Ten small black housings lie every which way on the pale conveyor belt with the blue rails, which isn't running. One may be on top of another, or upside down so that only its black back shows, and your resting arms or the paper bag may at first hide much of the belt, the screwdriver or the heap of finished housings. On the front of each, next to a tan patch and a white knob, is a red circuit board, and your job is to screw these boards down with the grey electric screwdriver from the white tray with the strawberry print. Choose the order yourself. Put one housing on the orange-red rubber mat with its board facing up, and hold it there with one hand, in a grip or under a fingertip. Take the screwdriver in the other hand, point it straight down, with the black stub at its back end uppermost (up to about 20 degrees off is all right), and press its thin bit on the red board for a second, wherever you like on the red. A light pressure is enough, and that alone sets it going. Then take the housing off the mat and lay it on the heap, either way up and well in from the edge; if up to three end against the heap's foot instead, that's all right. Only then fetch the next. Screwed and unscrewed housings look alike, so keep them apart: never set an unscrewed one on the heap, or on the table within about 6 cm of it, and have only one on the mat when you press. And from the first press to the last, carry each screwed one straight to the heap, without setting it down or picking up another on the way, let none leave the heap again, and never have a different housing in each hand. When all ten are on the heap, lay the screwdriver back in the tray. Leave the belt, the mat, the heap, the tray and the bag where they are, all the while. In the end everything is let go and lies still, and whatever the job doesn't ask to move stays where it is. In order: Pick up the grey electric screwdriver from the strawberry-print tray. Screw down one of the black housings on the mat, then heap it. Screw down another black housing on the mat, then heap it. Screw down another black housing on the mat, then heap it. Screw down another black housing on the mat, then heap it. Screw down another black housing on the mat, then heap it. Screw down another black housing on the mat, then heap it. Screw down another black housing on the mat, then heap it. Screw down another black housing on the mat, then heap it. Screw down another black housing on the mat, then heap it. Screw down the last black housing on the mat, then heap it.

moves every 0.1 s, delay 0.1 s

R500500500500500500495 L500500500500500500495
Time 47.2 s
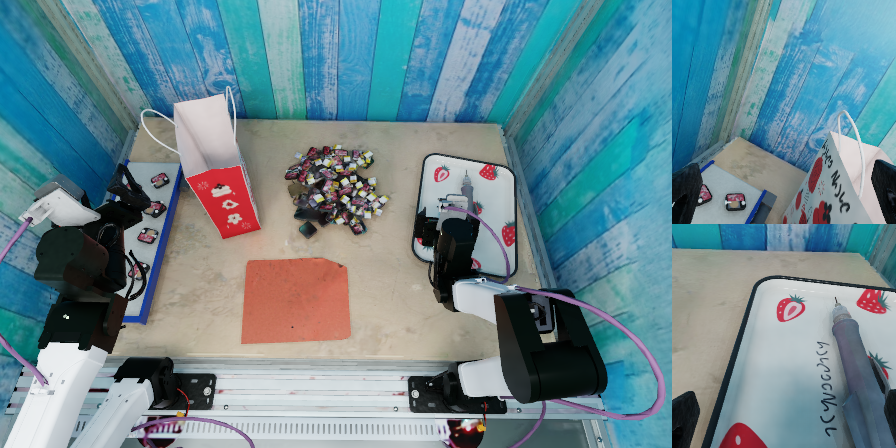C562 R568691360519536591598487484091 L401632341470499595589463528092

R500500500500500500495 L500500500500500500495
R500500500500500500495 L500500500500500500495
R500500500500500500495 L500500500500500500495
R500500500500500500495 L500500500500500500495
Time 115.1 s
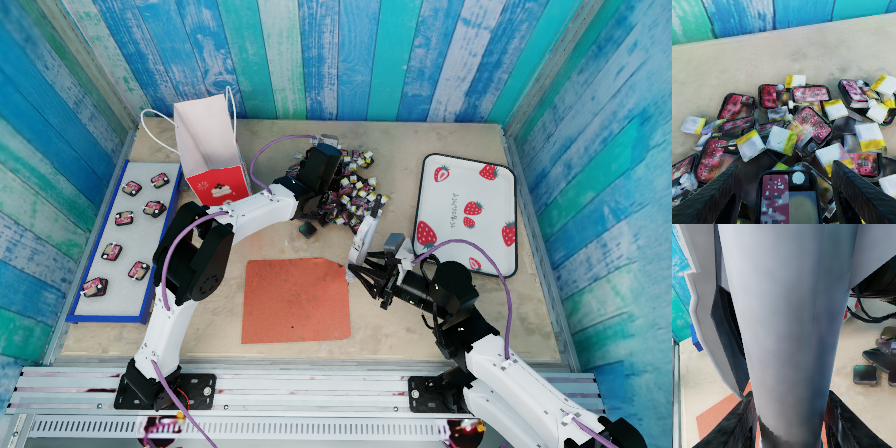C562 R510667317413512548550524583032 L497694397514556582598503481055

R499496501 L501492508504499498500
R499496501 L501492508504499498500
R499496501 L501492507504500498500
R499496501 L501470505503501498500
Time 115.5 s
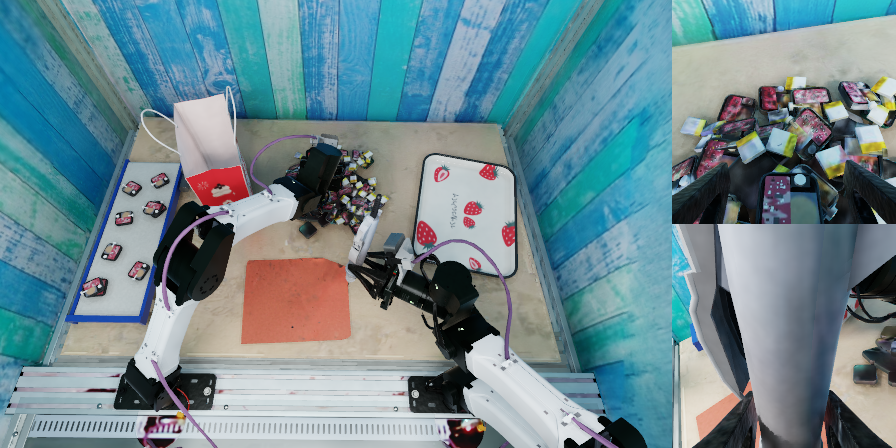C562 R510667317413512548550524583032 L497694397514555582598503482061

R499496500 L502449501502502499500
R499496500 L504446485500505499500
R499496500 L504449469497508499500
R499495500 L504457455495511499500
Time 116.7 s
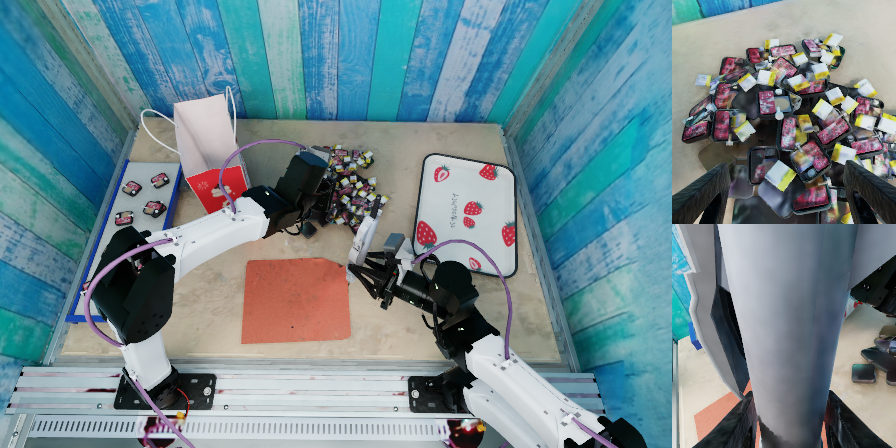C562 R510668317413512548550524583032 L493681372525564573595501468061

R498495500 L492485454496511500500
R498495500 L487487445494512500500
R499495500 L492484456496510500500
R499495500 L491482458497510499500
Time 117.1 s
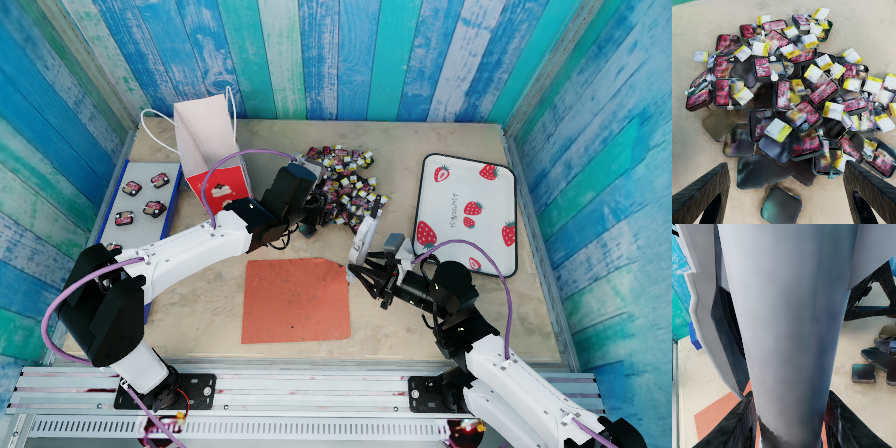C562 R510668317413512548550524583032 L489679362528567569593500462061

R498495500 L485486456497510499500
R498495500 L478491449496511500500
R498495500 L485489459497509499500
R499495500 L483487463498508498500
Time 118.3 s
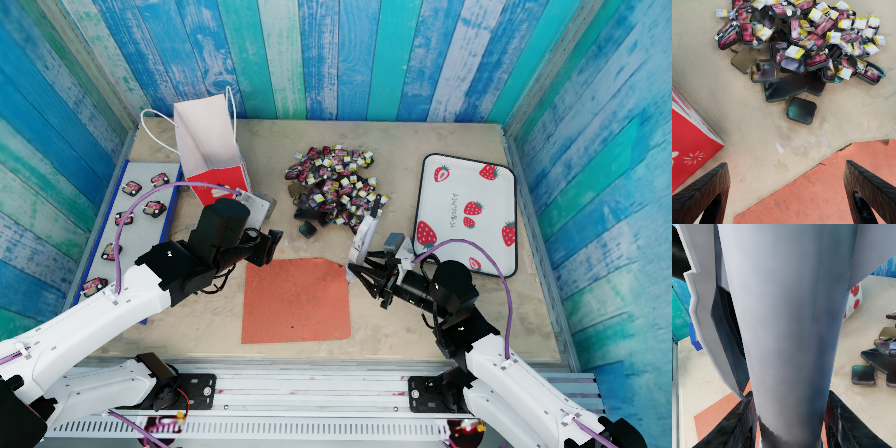C562 R510667317413512548550523583032 L465673337535567565589498454061

R499497500 L461500473501502499500
R499497500 L461503476500501500500
R499497500 L460504479501499500500
R499497500 L461505481501499500500
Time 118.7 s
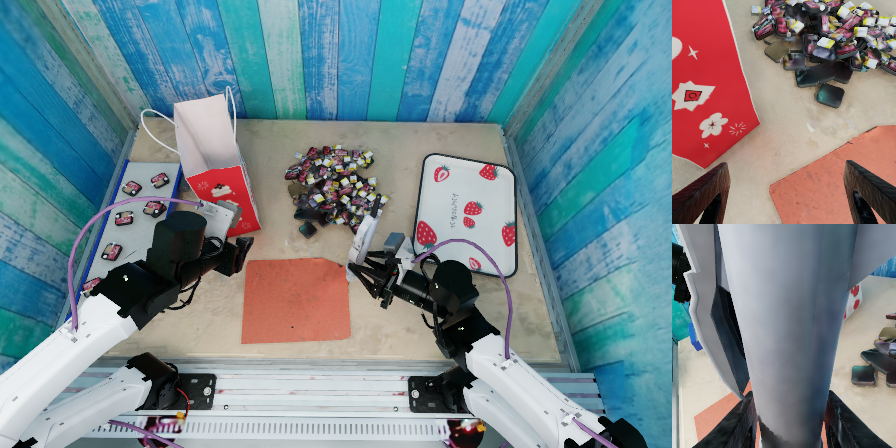C562 R510667318413512548550523583032 L451672333532564570591499459061

R499497499 L462506482501498500500
L463506484502497500500
L464506485502496500500
L465505487503495500500
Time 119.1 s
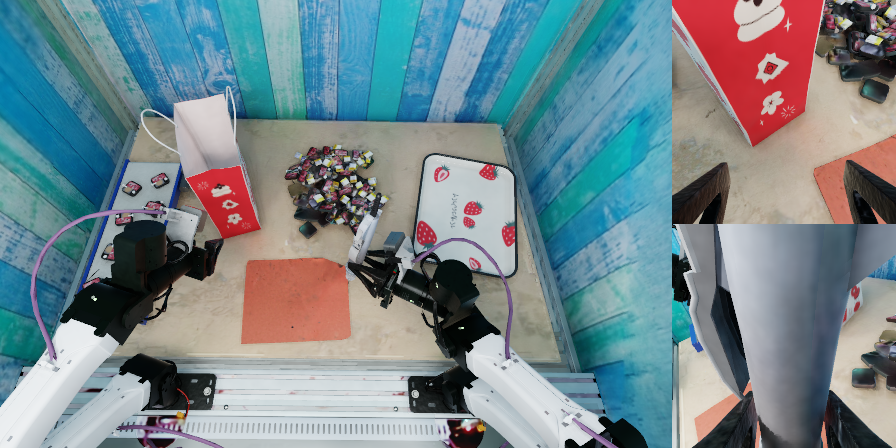C562 R510666318413511548550523584032 L435673332523561576596500470062

L466503490504495500500
L468502491505495500500
L468500492506495500500
L469497494508494500500
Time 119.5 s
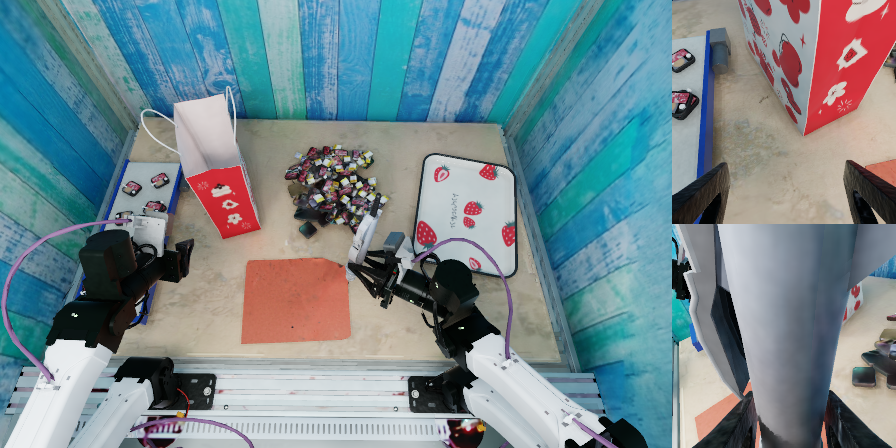C562 R510666318413512548550523584032 L421673331512559580599502484062

L470494496509494501500
L471494496509494501500
L470494495509494501500
L469496494509493502500
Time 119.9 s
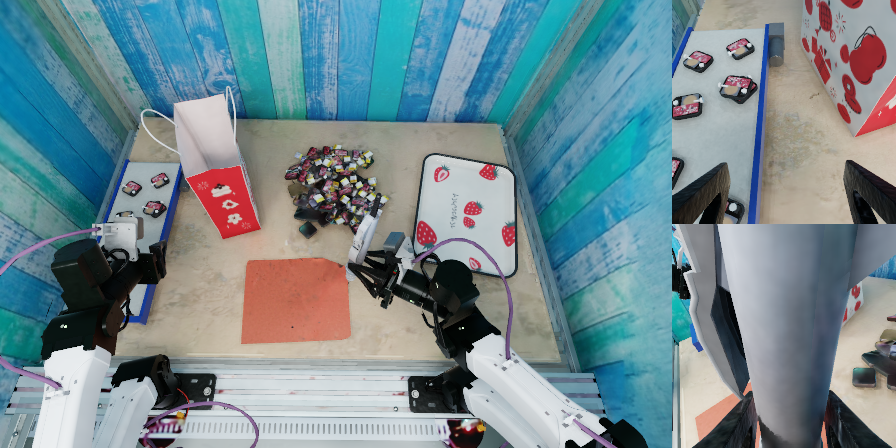C562 R510666317413512548549523584032 L404675330496555583600504502062

L483495496508498502500
L484496495507498502500
L479496494507497502500
L469499491507493502500
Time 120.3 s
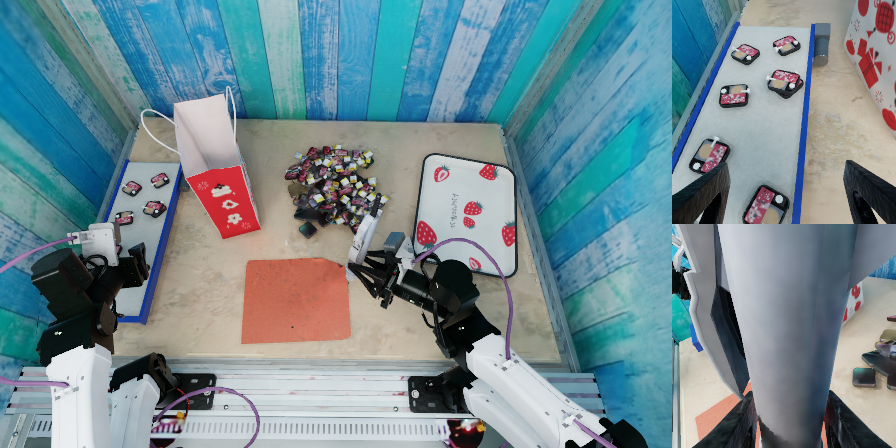C562 R510666317413512548549523584032 L393676328484553583599505515062

L481498494506497502500
L484498494506498502500
L481501492506497502500
L472506488505493501500
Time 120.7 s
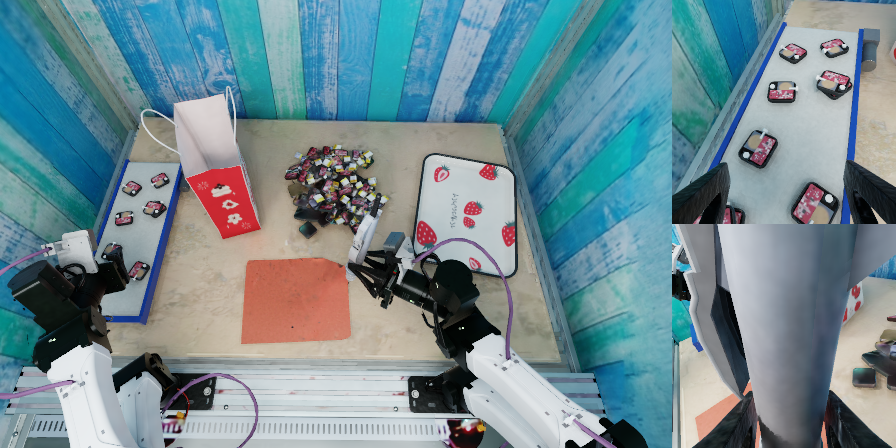C562 R510666317413512548549523584032 L382676324472550582596506529062

L484505493504497501500
L487506493504497500500
L486506490504496500500
L482509487504494499500
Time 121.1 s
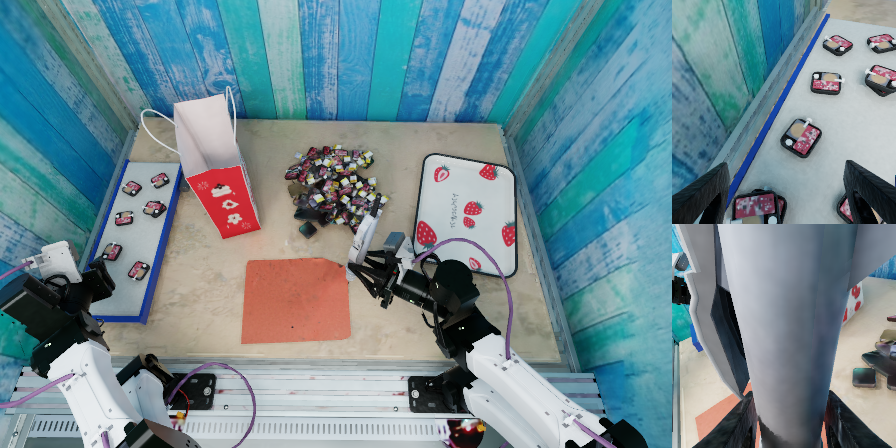C562 R510666317413512548549523584032 L372680319462550578591505541062

L487509490503496499500
L497510496503500500500
L503509500503502500500
L506509501503503500500
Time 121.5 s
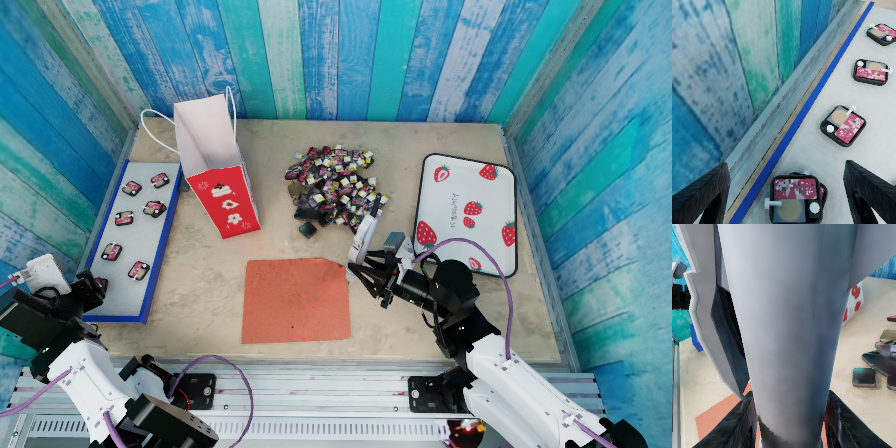C562 R510666317413512548549523584032 L366685314455551573586503550062

L505508501503503499500
L505506501503503499500
L505506502503503499500
L506505502503503499500
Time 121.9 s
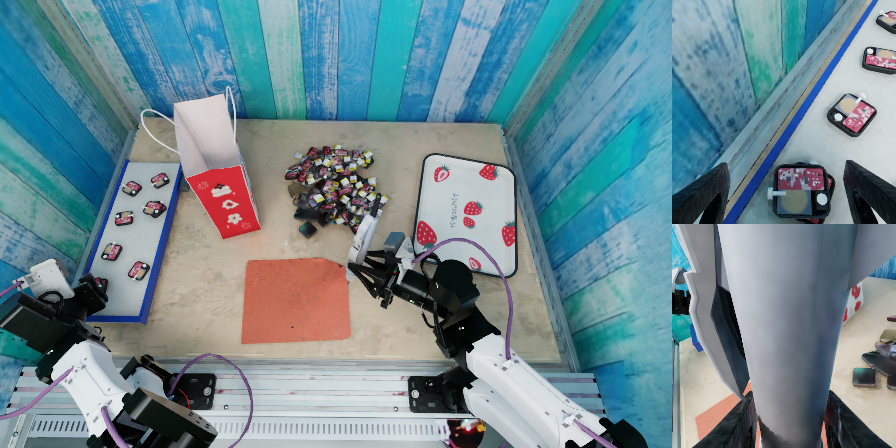C562 R510666317413512548549523584032 L365689313455552572585503552062

L506506502503503499500
L506505502503503499500
L507502503503503500500
L507499504503504500500
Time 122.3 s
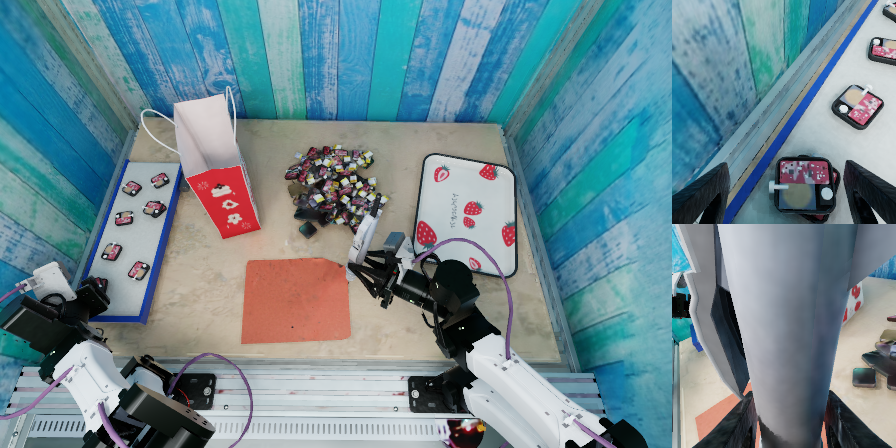C562 R510666317413512548549523584032 L365691313455554571585502553062

L507497504504504500500
L507497504504504500500
L507497504504504500500
L507498504503504500500
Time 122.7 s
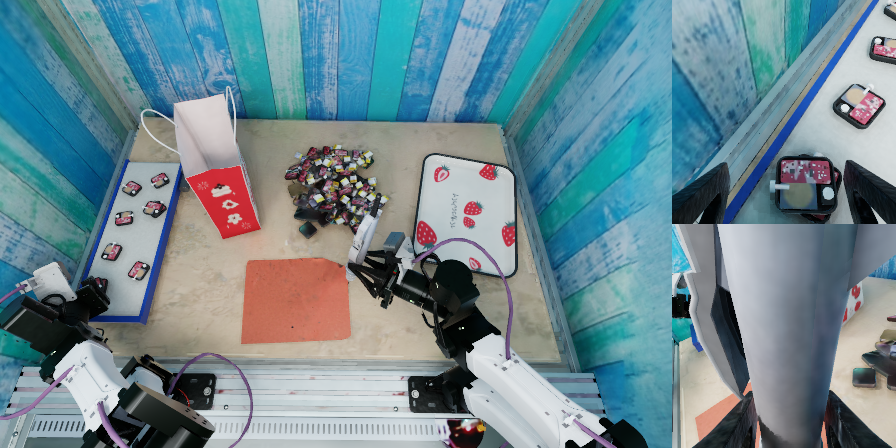C562 R510666317413512548549523584032 L365691313454553571585502553062

L508498504503504500500
L508498504503504500500
L508498504503504500500
L508498504503504499500
L508498504503504499500
L508498504503504500500
L508498504503504500500
L508498504503504500500
L508498504503504499500
L508498504503504499500
L507499504503504499500
L507500503503503499500
L507499503503503499500
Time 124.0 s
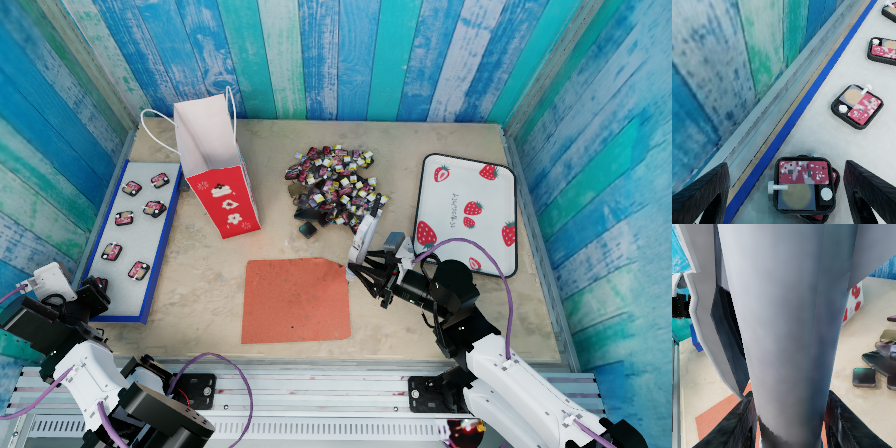C562 R510666317413512548549523584032 L365691313455553572585502552062

L506499503502503499500
L506499503502503499500
L506499503502503499500
L506497503503503500500
L506498503502503500500
L506498503502503499500
L507504507504503500500
L507508511505503500500
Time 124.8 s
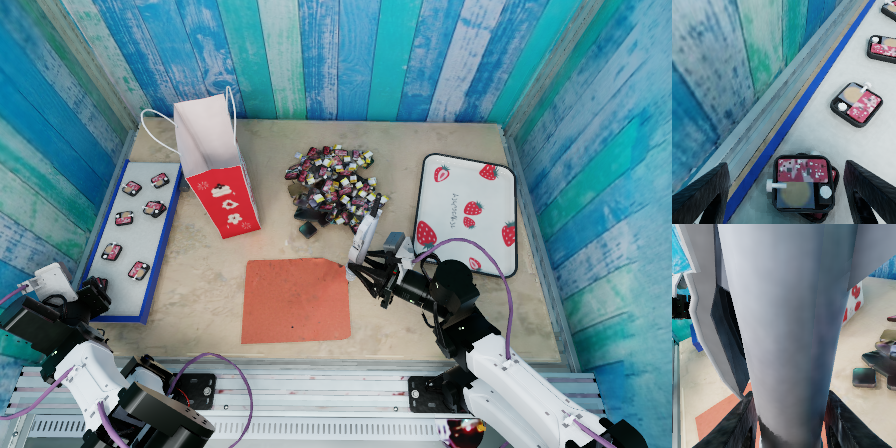C562 R510666317413512548549523584032 L365692313455553572585502552062

L507508511505502501500
L505506509504502501500
L501502505503500502500
L501503503
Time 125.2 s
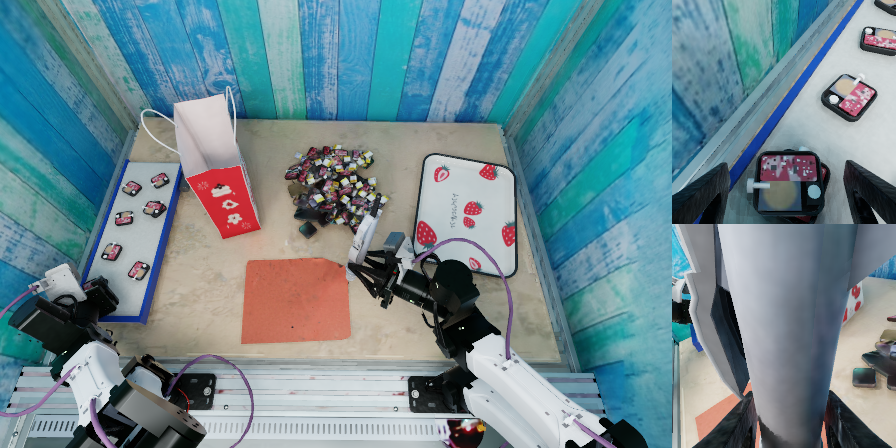C562 R510666317413512548549523584032 L367696315457552573586500551062

L502504503501501501500
L503506502
L503506502
L504505502
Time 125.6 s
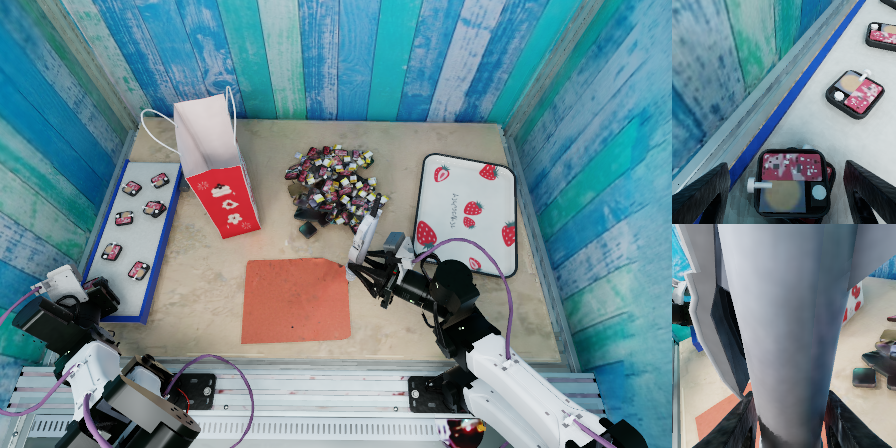C562 R510666317413512548549523584032 L366698315456552573586500552062

L503501502
L502498503
L502497503
L503498502
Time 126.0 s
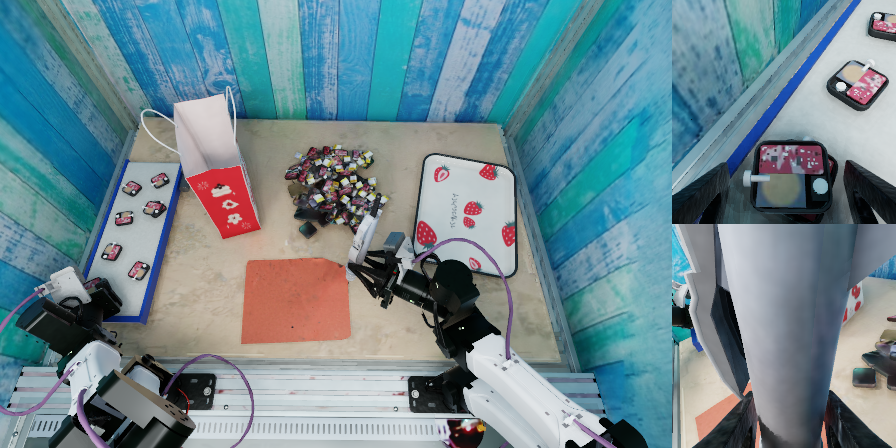C562 R510666317413512548549523584032 L367700314456553573586500552062

L503498502
L503498502
L503498502
L503498502
L503498502
L504499502
L503498502
L503498502
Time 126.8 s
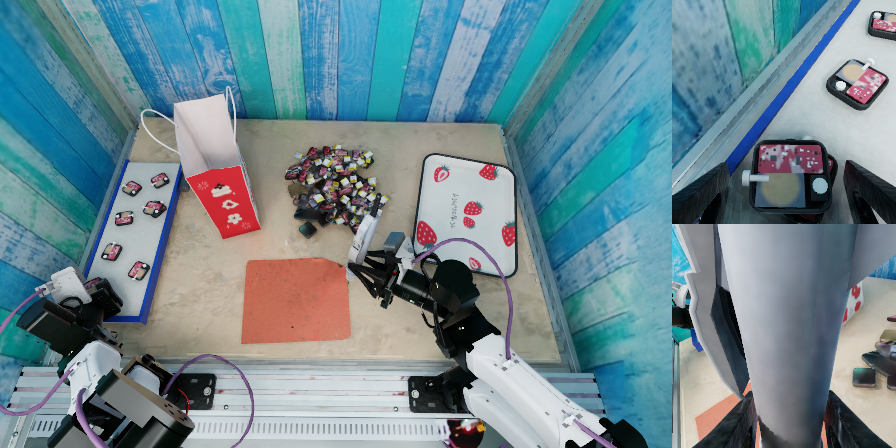C562 R510666317413512548549523584032 L367700314456553573586500551062

L502497502
L502496502
L501496502
L501497502
L501497501
L502497501
L502497501
L502498501
L502498501
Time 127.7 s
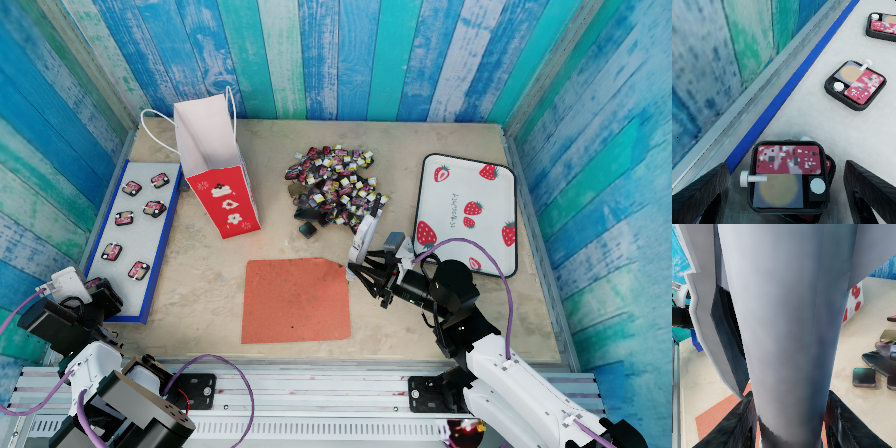C562 R510666317413512548549523584032 L367700315456552573586500551062

L502499501
L502499501
L502499501
L502499501
L502499501500501499495
L502498501500501499495
L501498501500501500495
L501498501500501499495
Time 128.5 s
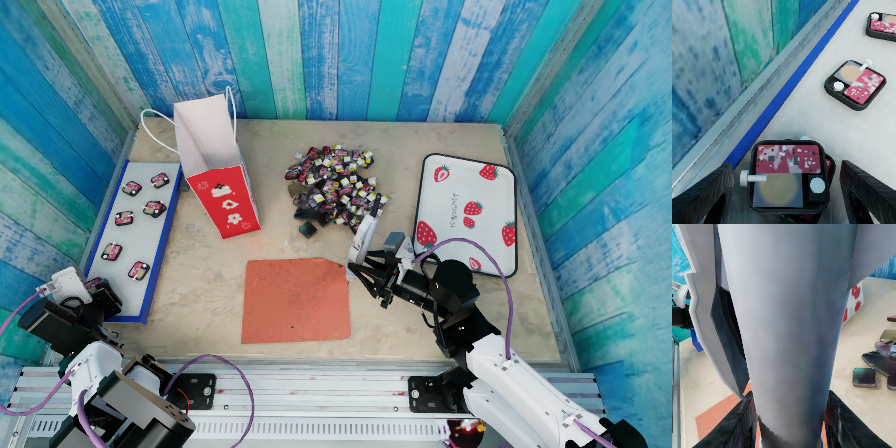C562 R510666317413512548549523584032 L367700315456552573586500551057

L502499501500501499495
L502499501500501499495
L502499501500501499495
L502499501500501499495
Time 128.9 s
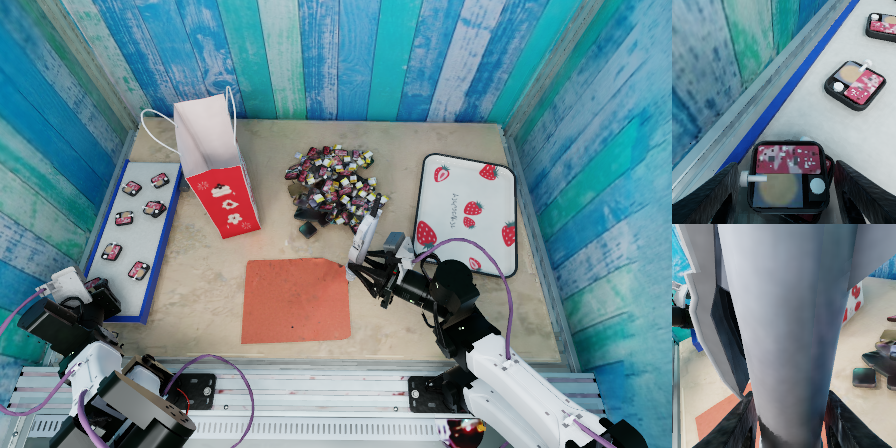C562 R510666317413512548549523584032 L367700315456552573586500551050

L502499501500501499495
L502499501500501499495
L502499501500501499495
L501500501500501499495
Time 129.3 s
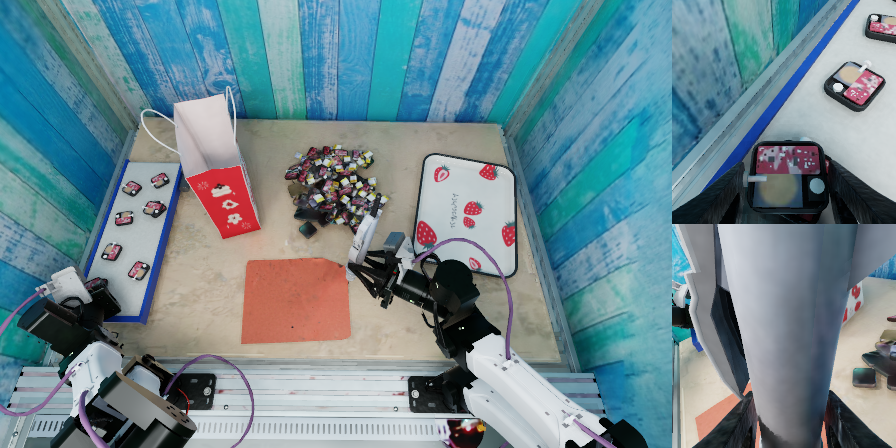C562 R510666317413512548549523584032 L367700315456552573586500551044

L500499501500500499495
L500499501500500500495
L500499501500500500495
L500499501500500500495
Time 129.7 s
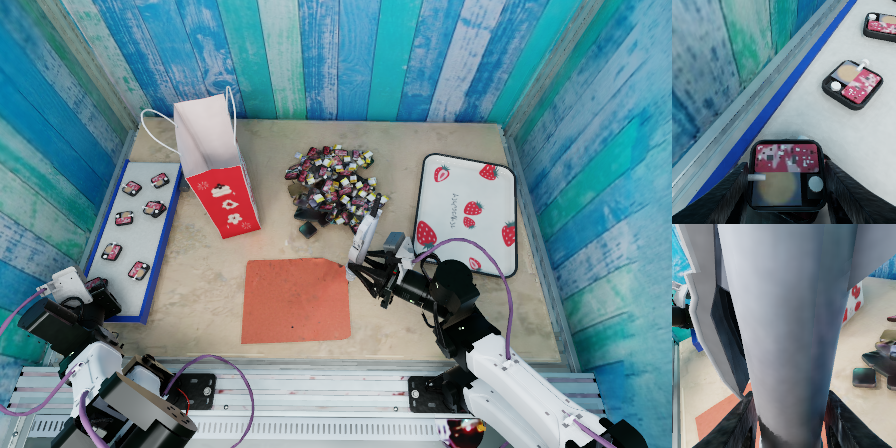C562 R510666317413512548549523584032 L367700315457552574586500551040

L505488498498500496509
L510478495495500492500
L514465498497502493500
L516462501498503494500
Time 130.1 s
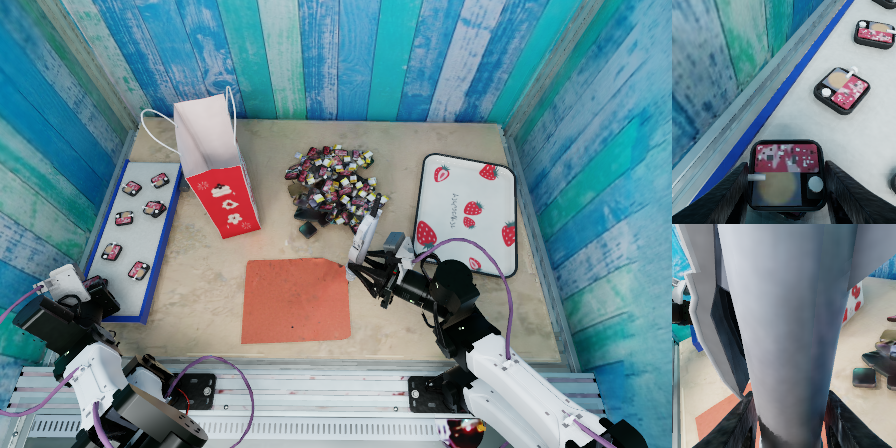C562 R510666317413512548549523584032 L369694315458553574587500550040

L519471501497504494500
L527481507498507494500
L533485513500510496500
L530489514501509498500
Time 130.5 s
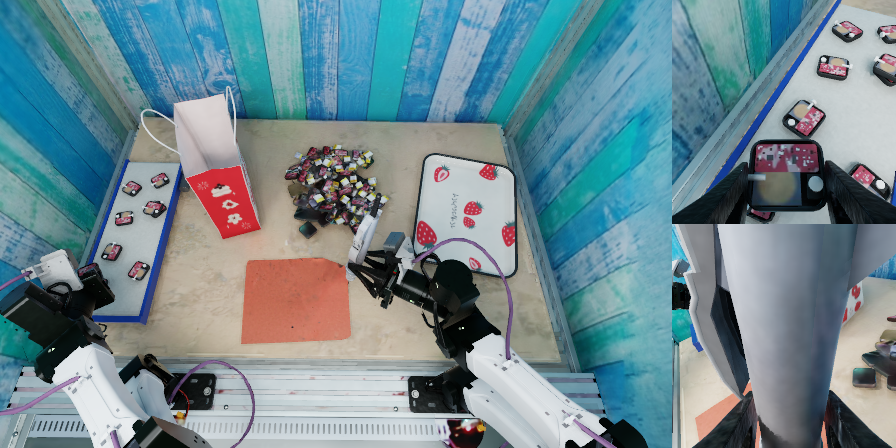C562 R510666317413512548549523584032 L375683318465553577591498542040

L529494512501509498500
L529497512501508499500
L529499511501509499500
L531500511502509499500
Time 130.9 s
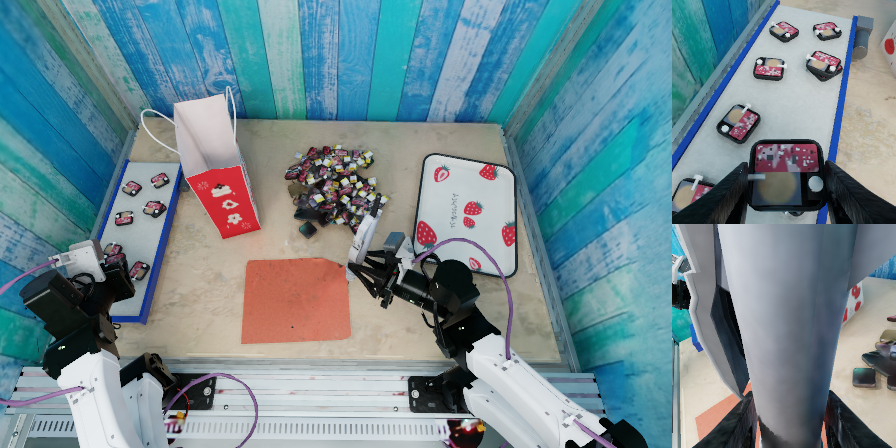C562 R510666317413512548549523584032 L388682323480552583596495526040

L531502511502509499500
L531503510502509499500
L531503510503509500500
L530501511504509501500
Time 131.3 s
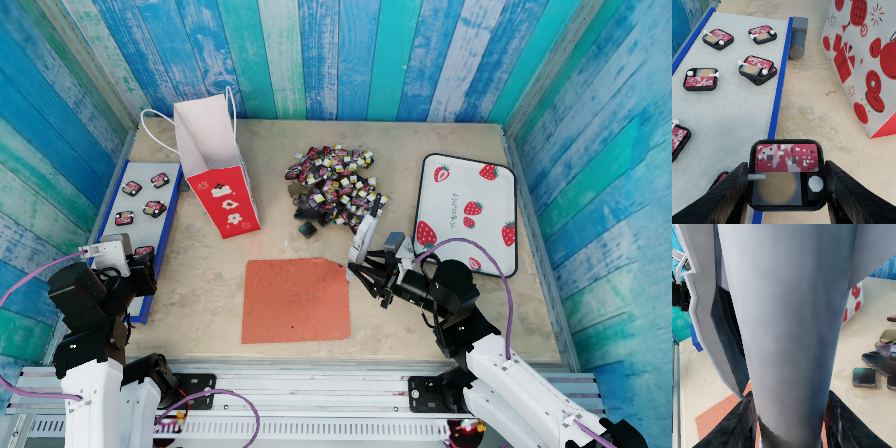C562 R510666317413512548549523584032 L402681326496551586599493509040

L529499511505508501500
L529499511505508501500
L529501510505508501500
L529503510504508500500
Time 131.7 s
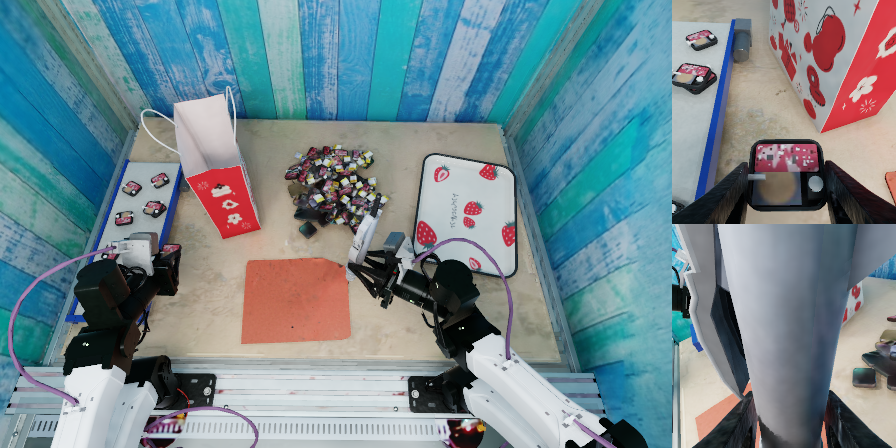C562 R510666317413512548549523584032 L416682328511549587599492492040

L530505509504508501500
L532505510504508501500
L533505509504508501500
L533503509505507501500
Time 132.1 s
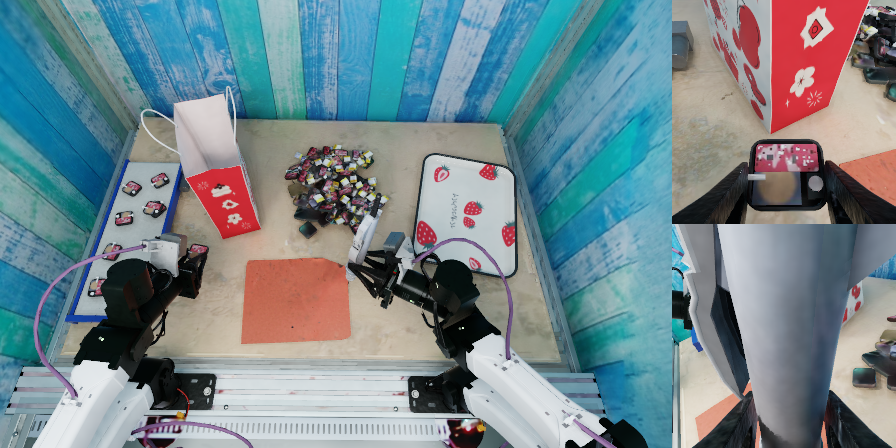C562 R510666317413512548549523584032 L430685329526548584597492475040

L533502510506507501500
L534501509507507501500
L534499510507507501500
L536495510508507500500
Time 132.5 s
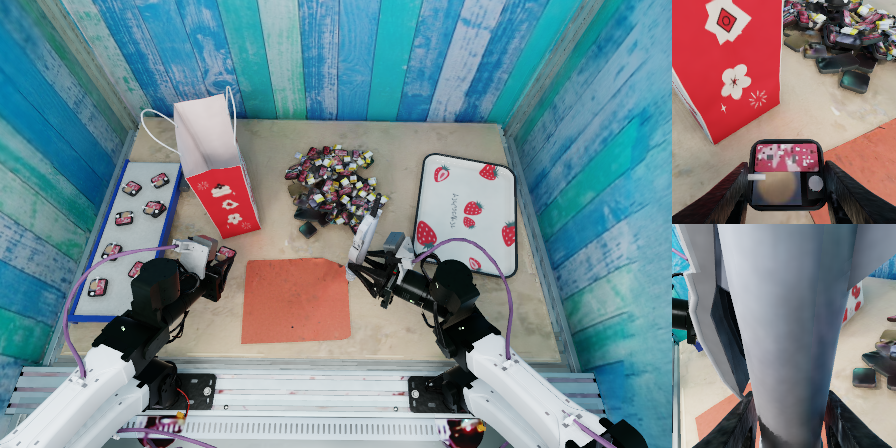C562 R510666317413512548549523584032 L444688328538548579591494460040

L537493511509507499500
L524490511509503498500
L525486512510503498500
L529485512510504498500
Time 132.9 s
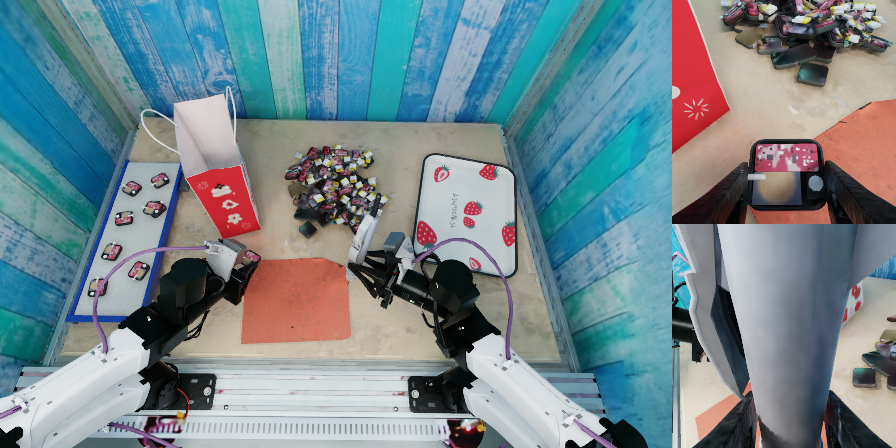C562 R510666317413512548549523584032 L455691328546549574586496449040

L540485511510508498500
L529482513509504497500
L530482513510505496500
L535481512511506496500
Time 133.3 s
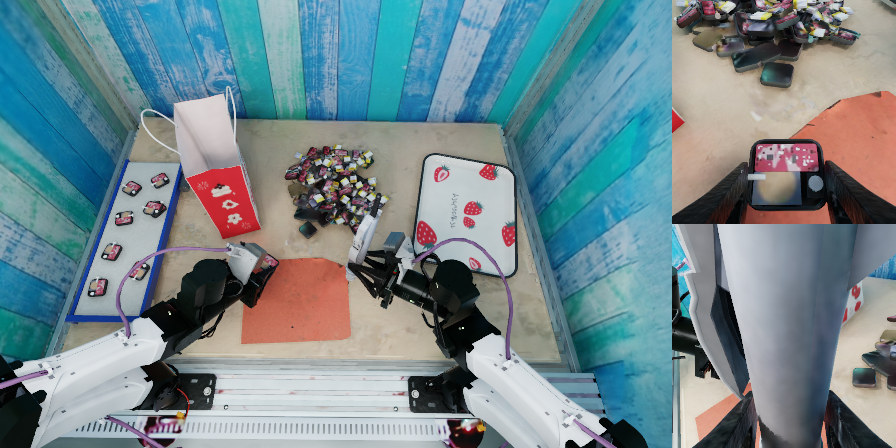C562 R510666317413512548549523584032 L465694327553550569580497441040

L544488509510510497500
L533487509509507497500
R494493509505502503490 L532488509509507496500
R489485518509503506490 L537490507509509495500
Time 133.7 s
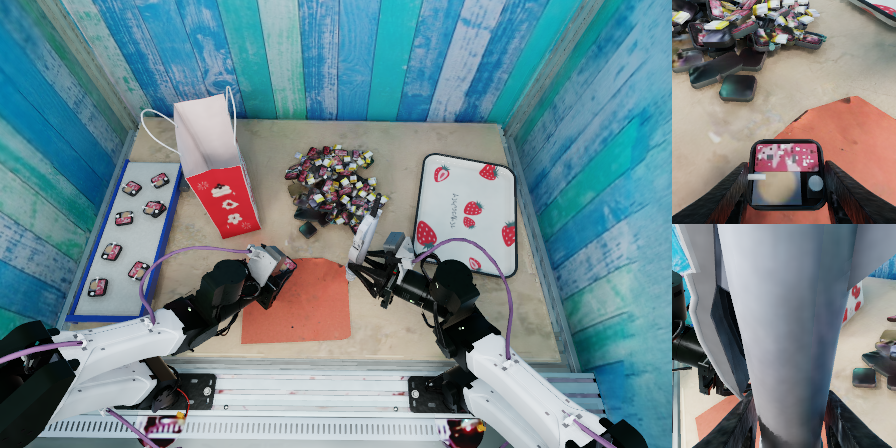C562 R510666318413511548549523584032 L475696326560549564574498432040

R487482522511504507490 L540494506507510496500
R482485528511505508490 L534500505507509496500
R478487532511506509490 L528501506507506495500
R483487526510505508490 L520498507507504496500
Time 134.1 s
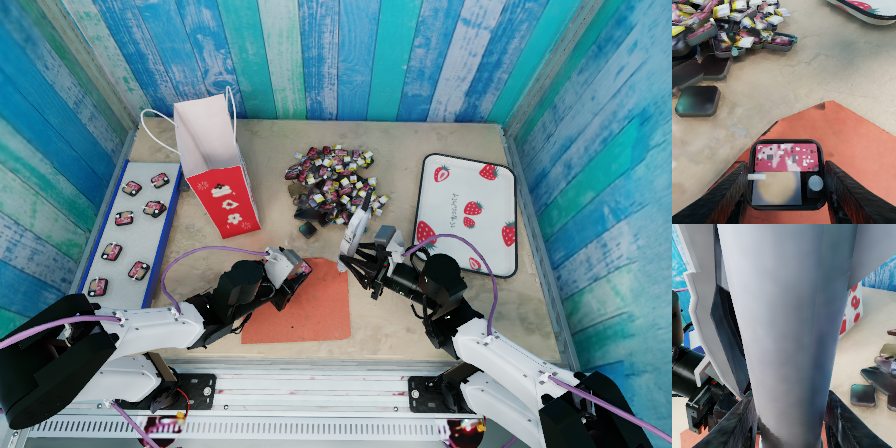C562 R506667322413508548549520585032 L483699325565549559568499426040

R484496522506505506490 L513501506506502496500
R483502520504504505490 L507503506506501496500
R481507519501503503490 L504508504504501498500
R482517516498503501490 L500514502503500500500
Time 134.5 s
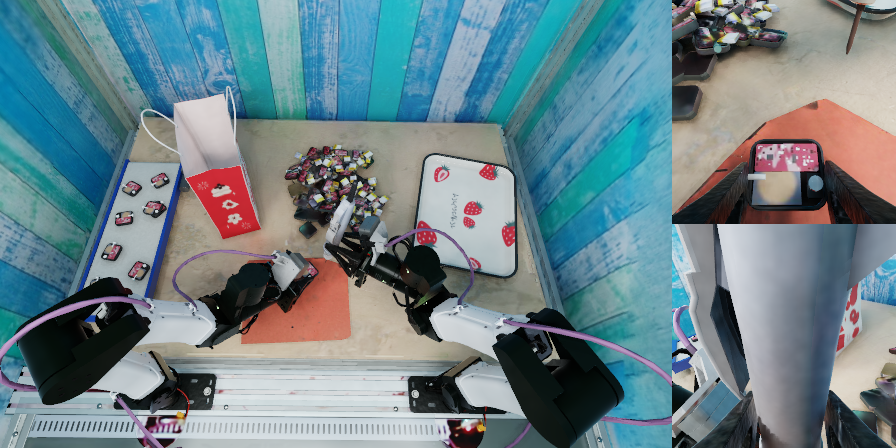C562 R498669330413503549549518585032 L487704325567547557566499425040

R486517512497503500490 L497515501502499500500
R486517510497502500490 L495516501
R489516509497502500490 L494515501502499501500
R493511507497503500490 L496508502
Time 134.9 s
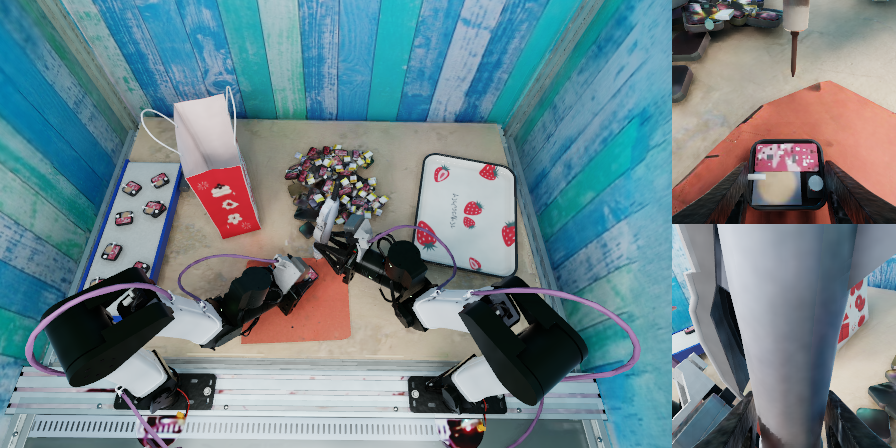C562 R492676333413507548548520585032 L486709325566549557565499424040

R494509504498503500490 L495506503503498500500
R494508502498502500490 L494507503502498501500
R494511501497502500490 L493510502502498501500
R495513501497502499490 L492511502501498502500
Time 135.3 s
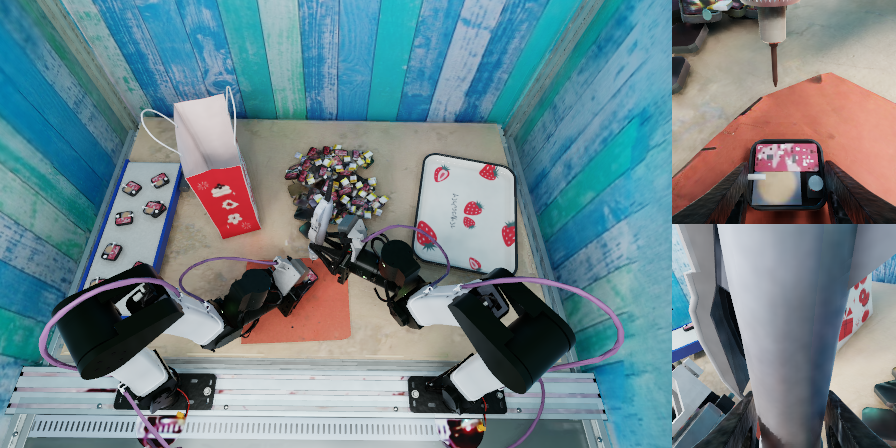C562 R490678333412508547548520585032 L486711324566549557565499424040

R495512501497502499490 L491511501501498502500
R495511502498502499490 L491512501501497502500
R495511502498502499490 L490513500501497502500
R497509502498503500490 L490513501500497503500
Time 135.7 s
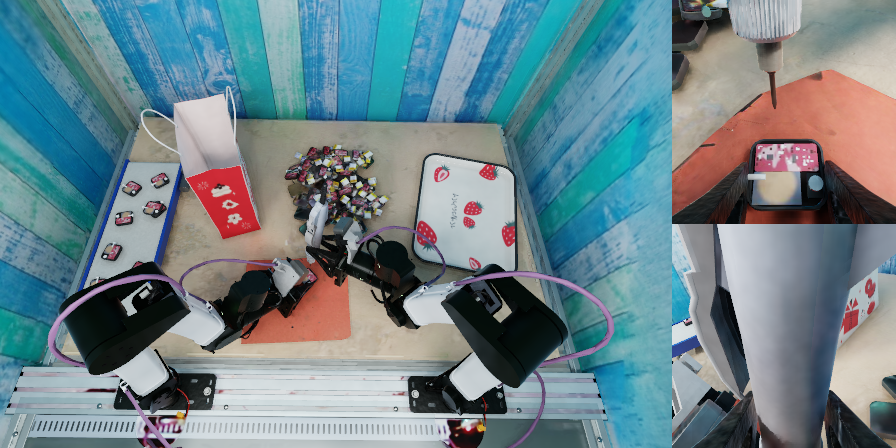C562 R488680332412511546547521585032 L486711324567547557565499424040

R498507502498503500490 L490513501499497504500
R500505503499503500490 L490514501499497504500
R500504503499503501490 L490514501499497504500
R500504503499503501490 L490514501499497504500
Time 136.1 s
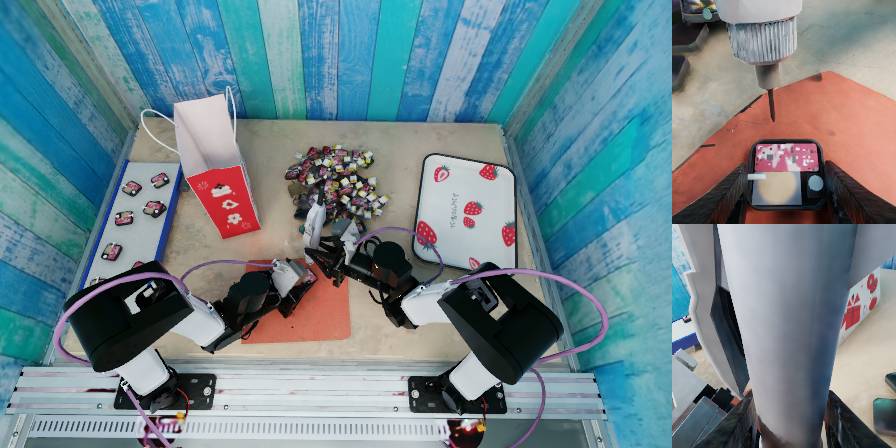C562 R488681332412511546548522585032 L486711324567546558565499424040

R500504503 L490514501499497504500
R500504503 L490514501499497504500
R500504502 L491513500498498505500
R500504502 L491513500498498505500
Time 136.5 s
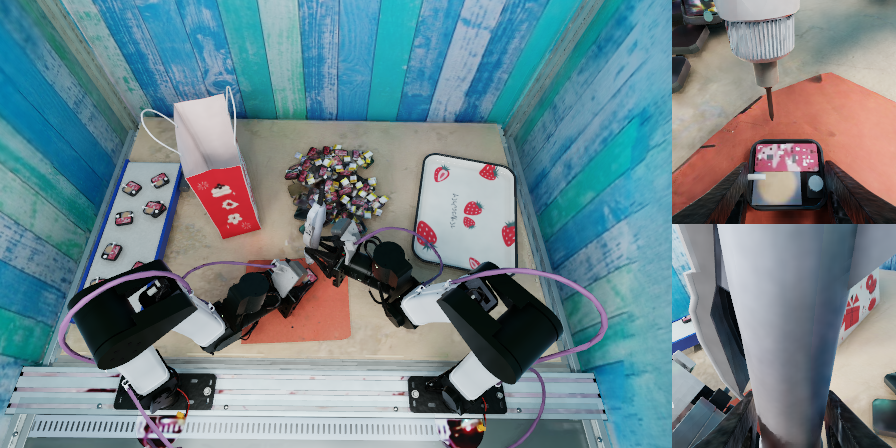C562 R488681332412511547548521585032 L486711324568545558565499424040

R500504502 L491514500498498505500
R500504502 L491514499498498505500
R500504502 L491514499498498505500
R501504502 L491513499498498505500
R501503501 L491513499498498505500
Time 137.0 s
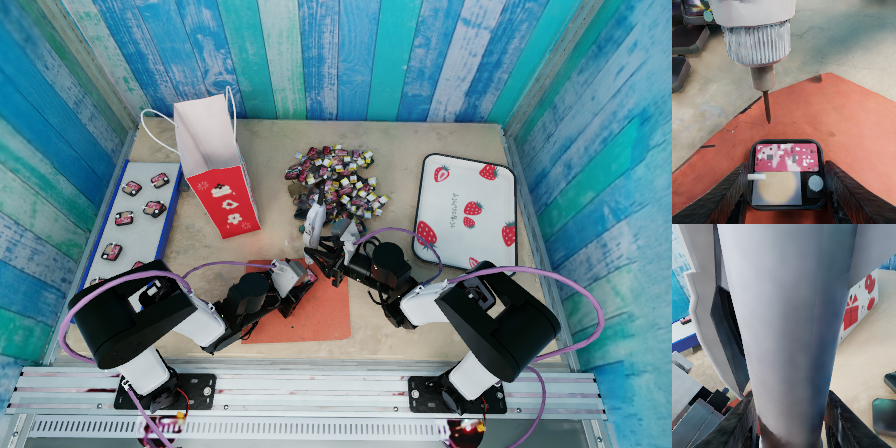C562 R487682333413511547549522584032 L486711324568545558565499424040

L491513499498498505500
L491513499498498505500
R501502500 L491513499498498505500
R501502500 L491513500498498505500
